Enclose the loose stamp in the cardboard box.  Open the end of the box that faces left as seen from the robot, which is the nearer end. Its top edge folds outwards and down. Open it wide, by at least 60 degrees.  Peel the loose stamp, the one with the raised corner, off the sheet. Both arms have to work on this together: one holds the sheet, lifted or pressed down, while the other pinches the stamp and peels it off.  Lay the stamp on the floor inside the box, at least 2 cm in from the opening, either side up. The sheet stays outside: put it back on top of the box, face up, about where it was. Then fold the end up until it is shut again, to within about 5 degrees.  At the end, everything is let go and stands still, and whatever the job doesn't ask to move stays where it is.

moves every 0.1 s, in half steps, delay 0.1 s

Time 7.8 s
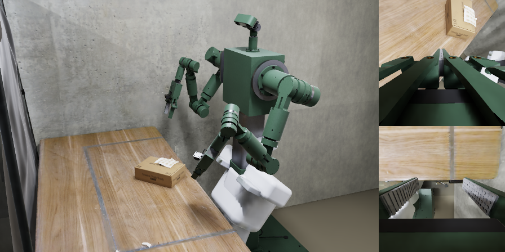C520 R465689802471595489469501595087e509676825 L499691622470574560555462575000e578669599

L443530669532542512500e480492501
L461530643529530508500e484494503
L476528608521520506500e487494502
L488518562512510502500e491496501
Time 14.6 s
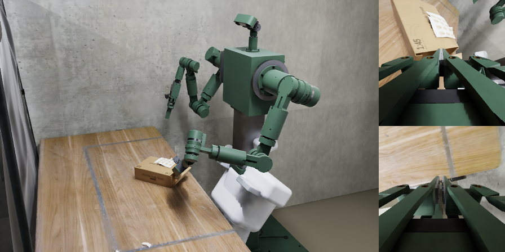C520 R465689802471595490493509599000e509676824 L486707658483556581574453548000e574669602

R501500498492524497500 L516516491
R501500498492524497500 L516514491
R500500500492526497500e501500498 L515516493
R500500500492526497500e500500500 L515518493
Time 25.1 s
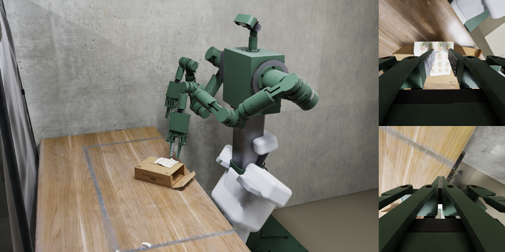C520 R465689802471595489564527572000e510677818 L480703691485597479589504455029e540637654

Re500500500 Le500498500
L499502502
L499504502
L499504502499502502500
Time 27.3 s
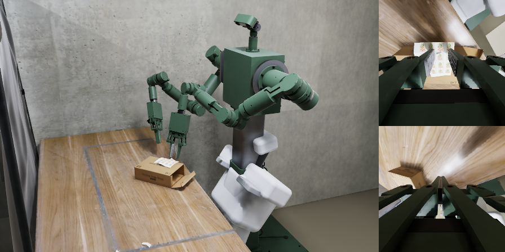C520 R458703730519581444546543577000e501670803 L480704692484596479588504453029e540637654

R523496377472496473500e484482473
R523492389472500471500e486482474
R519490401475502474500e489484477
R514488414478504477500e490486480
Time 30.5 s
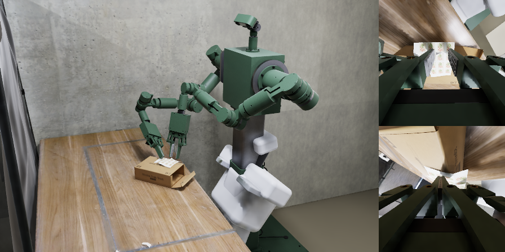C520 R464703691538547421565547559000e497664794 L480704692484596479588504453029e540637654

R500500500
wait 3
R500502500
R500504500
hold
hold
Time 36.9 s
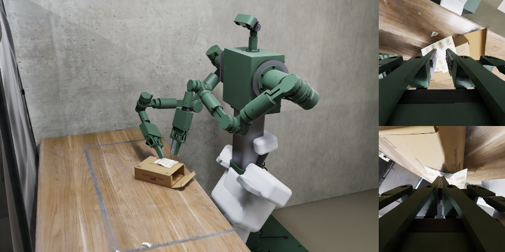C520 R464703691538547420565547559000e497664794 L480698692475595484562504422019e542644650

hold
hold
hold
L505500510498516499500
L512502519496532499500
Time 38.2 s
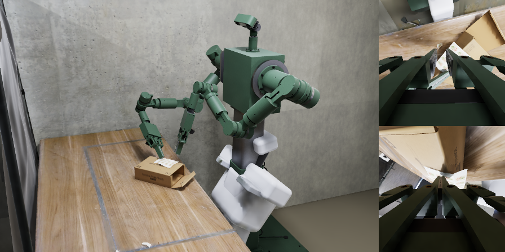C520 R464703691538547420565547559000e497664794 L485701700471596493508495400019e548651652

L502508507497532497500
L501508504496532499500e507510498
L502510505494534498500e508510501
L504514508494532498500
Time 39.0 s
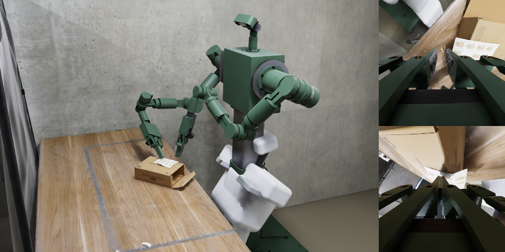C520 R464703691538547420565547559000e497664794 L485707702472596496462485409019e550654651

L498516499498502499500
L496514499496502501500
L496514499e511506517
L496512499497502501500e512508515
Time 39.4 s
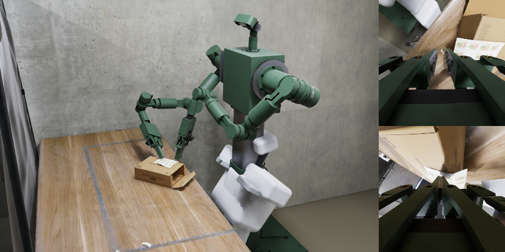C520 R464703691538547420565547559000e497664794 L484710702472596494461483409019e551655653

L498512499
L498510499498500499500
L498508499496502499500
L498506499
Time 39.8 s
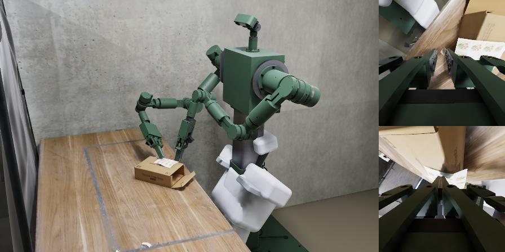C520 R464703691538547420565547559000e497664794 L484713701472596492460481410019e553656654

L498506499e509506512
L498508499497500501500e510506512
L501508503
L500504500
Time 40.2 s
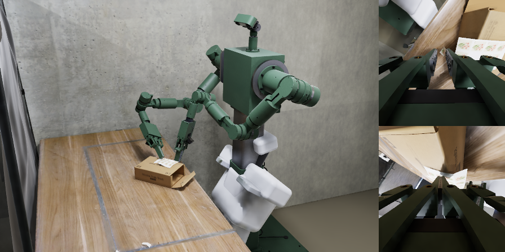C520 R464703691538547420565547559000e497664794 L483714701472596491460480411019e554656656

L498504499
L498504499498502499500
L498504499
L498504499
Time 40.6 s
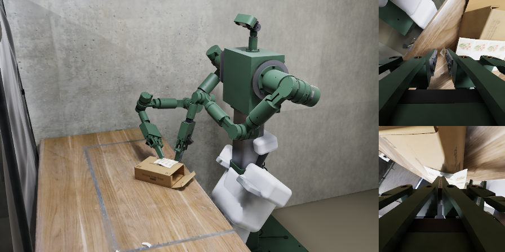C520 R464703691538547420565547559000e497664794 L483715701472596491459479411019e554656656

L500504500e507504509
L500504500497500501500e509504512
L500506500
L500504500
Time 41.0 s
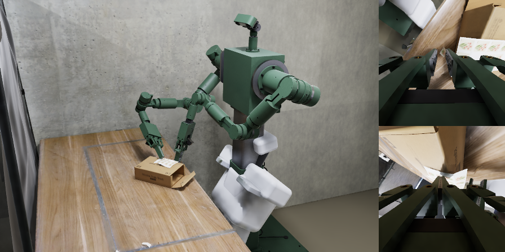C520 R464703691538547420565547559000e497664794 L483716701471595490459478411019e555656657

L500504500
L498506499
hold
hold
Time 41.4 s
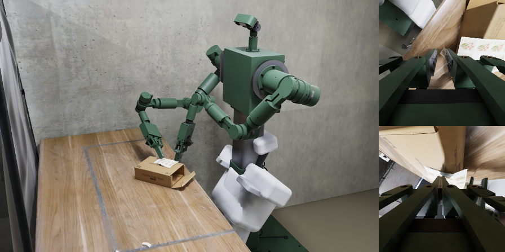C520 R464703691538547420565547559000e497664794 L483717701472595490459478411019e555656657

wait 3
L498500499498500499507
L497502497496500501507
L496502499497500501506
L498502499
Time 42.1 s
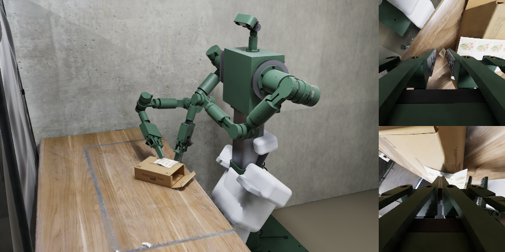C520 R464703691538547420565547559000e497664794 L482717701471595488459477412024e554656657

L497502497497500501500
L497502497
L497502497498500499500
L497504497496500499500
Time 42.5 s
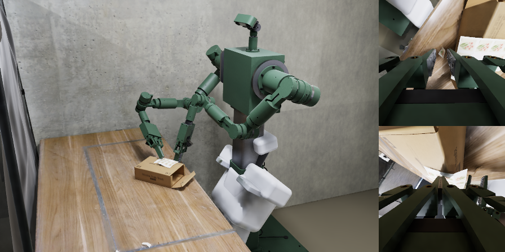C520 R464703691538547420565547559000e497664794 L482718700471595487460475412024e554656658

L498504499e506500513
L498504499e509504512
L500506500
L501504498497500501500
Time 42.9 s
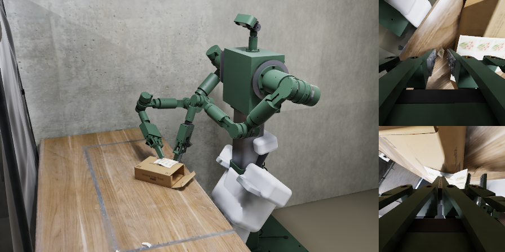C520 R464703691538547420565547559000e497664794 L481719700471595486460475412024e555656659

L499504497
L498504499
L498504499
L498504499498500499500
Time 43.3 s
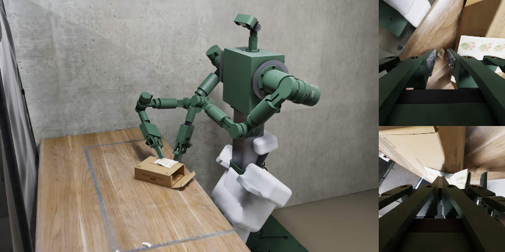C520 R464703691538547420565547559000e497664794 L481720700471594485460474412024e555656659

L499504497
L498504499
L500504500
L501504498
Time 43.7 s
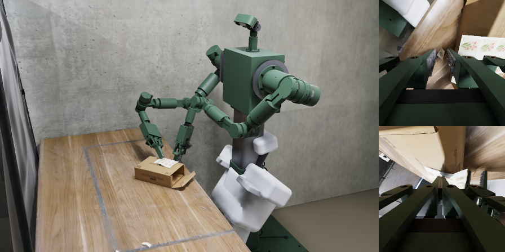C520 R464703691538547420565547559000e497664794 L481720699471594484460473412024e555656659

L499504497
L498504499
L498506499e505500508
Le507502509
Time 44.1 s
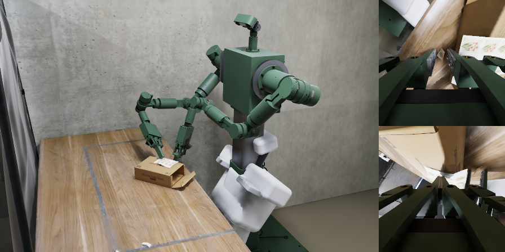C520 R464703691538547420565547559000e497664794 L480721699471594484460473412024e555656659

hold
L500502500
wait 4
L500500500500500500495
L500500500500500500495
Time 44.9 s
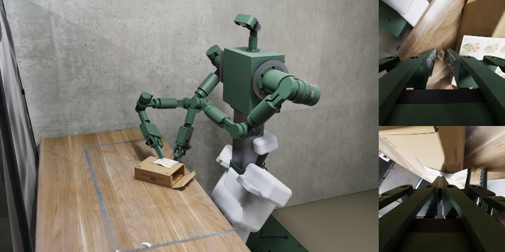C520 R464703691538547420565547559000e497664794 L480722699471594484460473412023e556656660

L500500500500500500495
L500500500500500500495
L500500500500500500495
L500500500500500500495
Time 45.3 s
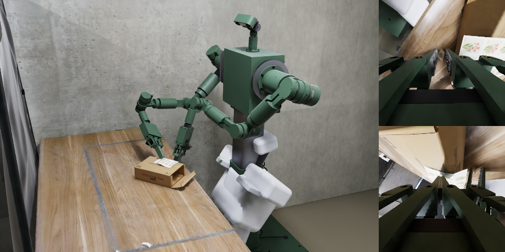C520 R464703691538547420565547559000e497664794 L480722699471594484460473412013e556656660

L500500500500500500495
L500500500500500500495
L500500500500500500495
hold
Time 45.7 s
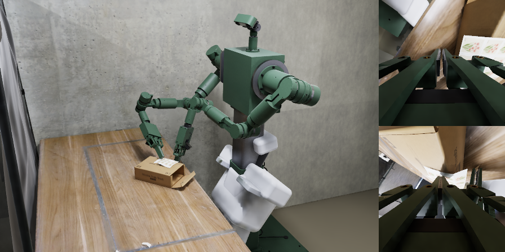C520 R464703691538547420565547559000e497664794 L480722699471594484460473412003e556656660

hold
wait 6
L502494501
L504488501
L508476501504500499500
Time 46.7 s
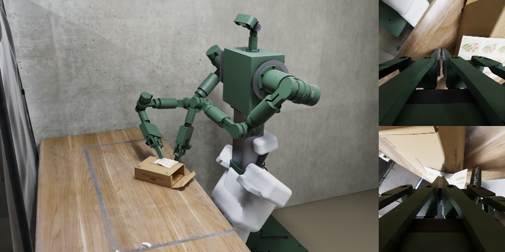C520 R464703691538547420565547559000e497664794 L481721699471594484460473412003e556657660

L510468502508500501500
L506484500
hold
hold
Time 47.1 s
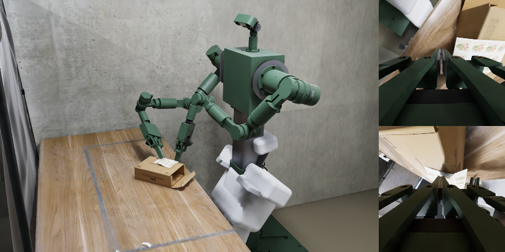C520 R464703691538547420565547559000e497664794 L482716699470595488460476412003e557658659

hold
L512498496501502498500
L522496491503502499500
L524496492
L525496490503500499500
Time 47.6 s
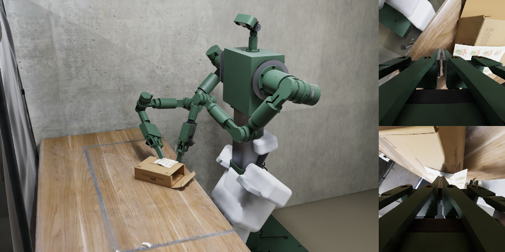C520 R464703691538547420565547559000e497664794 L486716698471595489459477412003e559660657

L522498491504500499500e504514476
L523498489e503514474
L521496484503500499500
L522496487504500499500
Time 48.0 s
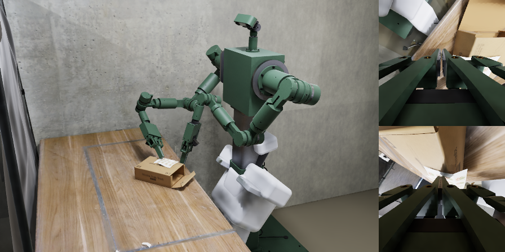C520 R464703691538547420565547559000e497664794 L491715695472595492459480411003e561664653

L523496485
L520496486503500499500
L520496486504500499500
L521496484
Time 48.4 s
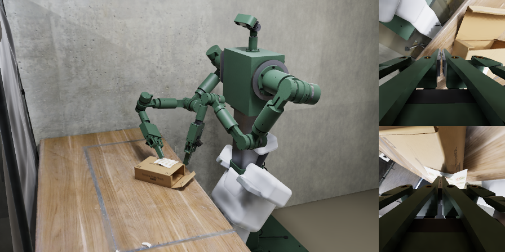C520 R464703691538547420565547559000e497664794 L496713692471596494459482411003e564667650

L521496482504500501500
L521496484
L519496483503500499500
L516496480504502499500e505510474
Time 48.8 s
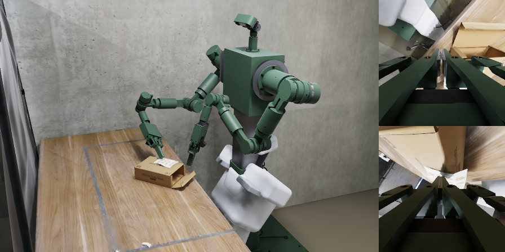C520 R464703691538547420565547559000e497664794 L500712688471596496459484410003e568671647

L511498476
L510498474504500501500
L511498476
L510498478504500501500
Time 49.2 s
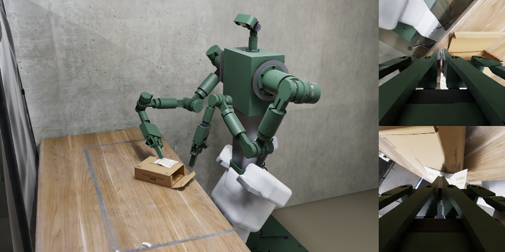C520 R464703691538547420565547559000e497664794 L502712683470596499458486410003e569673641

L501498479506500502500e502506460
L494502476506500502500e498502453
L489500473505500504500
L491500473505502504500
